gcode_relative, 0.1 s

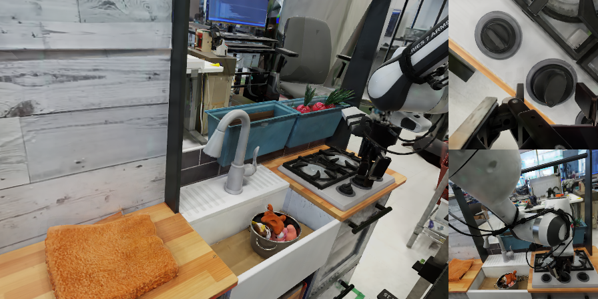R 606 -362 146, -1 1 -100, 70 -71 -2, 60. Camera 314 394 519, 69 -57 -44, -58 -80 13

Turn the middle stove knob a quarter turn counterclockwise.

G91 G1 X0.0 Y0.0 Z0.0 A0.0 B0.0 C0.0 S60.7
